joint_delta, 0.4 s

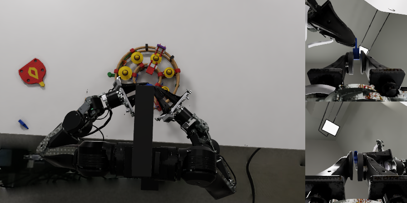R joints -16 23 -19 119 -22 17 17, 249 -13 260, 64 75 16, -58 61 -54, 7. L joints -6 -43 32 120 -63 -20 14, 252 20 278, 46 -89 -1, 82 43 -39, 13. Camera 10 -17 1560, 15 1 -99, 7 -100 0

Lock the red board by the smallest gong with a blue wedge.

R500500500500500500500516 L500500500498503500500487
